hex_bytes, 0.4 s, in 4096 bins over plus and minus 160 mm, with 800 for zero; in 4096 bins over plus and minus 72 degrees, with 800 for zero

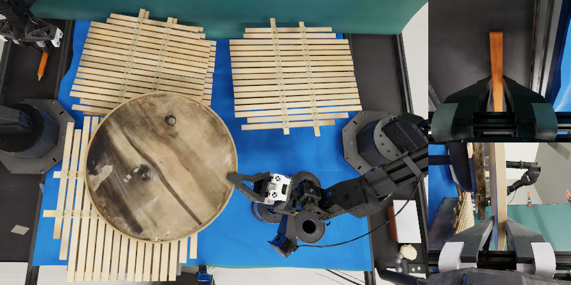R 64 568 59, -97 -9 24, 8 -100 -4, 10. L -457 772 456, 0 100 -2, 100 0 -9, 12. Camera 791, 5 97 23, 100 -5 0

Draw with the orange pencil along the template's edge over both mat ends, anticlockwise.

98D6FC9428058BC811FFF7A5801609800800800FFF
